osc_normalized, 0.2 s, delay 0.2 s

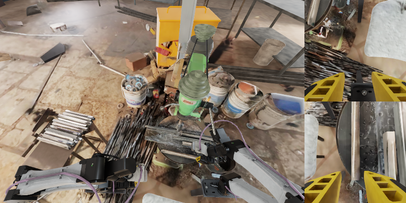R 148 -193 116, 6 49 -87, 99 -16 -2, 34. L 22 146 184, 3 -49 -87, -100 -5 0, 39. Camera -67 71 870, 62 1 -78, 3 -100 1

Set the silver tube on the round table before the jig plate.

done
